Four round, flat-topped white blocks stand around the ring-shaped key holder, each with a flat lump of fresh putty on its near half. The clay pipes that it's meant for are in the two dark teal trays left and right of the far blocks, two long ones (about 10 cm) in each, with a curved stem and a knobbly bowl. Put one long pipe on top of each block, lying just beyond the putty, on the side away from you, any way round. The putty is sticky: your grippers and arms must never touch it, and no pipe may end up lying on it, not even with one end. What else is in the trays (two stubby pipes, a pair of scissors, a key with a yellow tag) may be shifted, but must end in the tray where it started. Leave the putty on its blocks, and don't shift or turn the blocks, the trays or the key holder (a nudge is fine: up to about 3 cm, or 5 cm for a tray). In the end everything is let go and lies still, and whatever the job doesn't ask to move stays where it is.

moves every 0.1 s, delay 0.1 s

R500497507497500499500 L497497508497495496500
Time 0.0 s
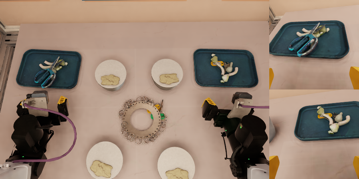C568 R573675309500541591599510496093 L423673312488536592599512508093

R501494514494500498500 L495494517493490492500
R502487529489500496500 L490488533488481484500
R502480541486499495500 L485484543484472479500
R504483548481499493489 L482493543478467475486
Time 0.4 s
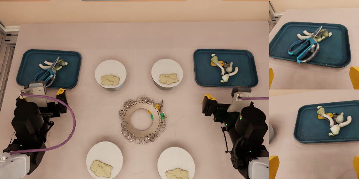C568 R573672315500546589600509496093 L422668320484542589599504516093

R506497546474499492489 L479510536472464472486
R508511542468500490479 L478523528467463471477
R510516539466500490484 L477527523466462471484
R511518535467501489475 L476526519466462472471
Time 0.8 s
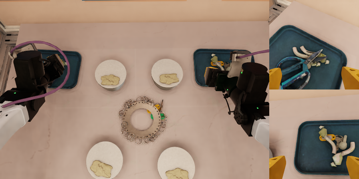C568 R573664336501560580600503497071 L420662342475562574588483544069

R512520530468501490482 L478525516466462472479
R512521518472501491482 L484526505469468475478
R511521509476501492490 L490528494472474478488
R511519496482501493495 L496527475475483485493
